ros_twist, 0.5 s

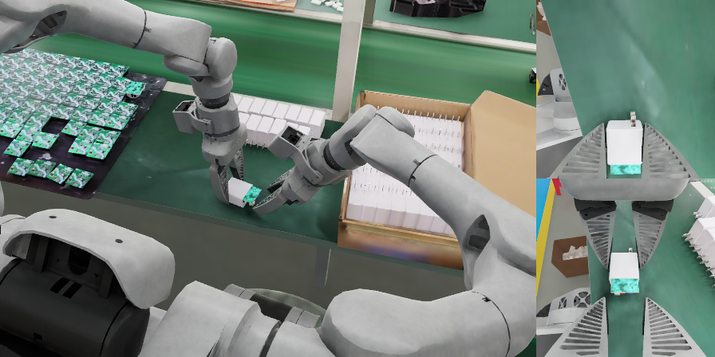R 516 57 29, 6 57 -82, 100 -10 1, 53. L 521 141 21, -1 -9 -100, 100 -9 0, 53. Camera -192 -234 949, 62 25 -75, 38 -93 0

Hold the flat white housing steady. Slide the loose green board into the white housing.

right_twist: {linear: {x: -0.001, y: 0.001, z: 0.001}, angular: {x: 0.00, y: 0.00, z: 0.00}}
right_gripper: {position: 0.007}
left_twist: {linear: {x: 0.000, y: 0.000, z: 0.000}, angular: {x: 0.00, y: 0.00, z: 0.00}}
left_gripper: {position: 0.047}
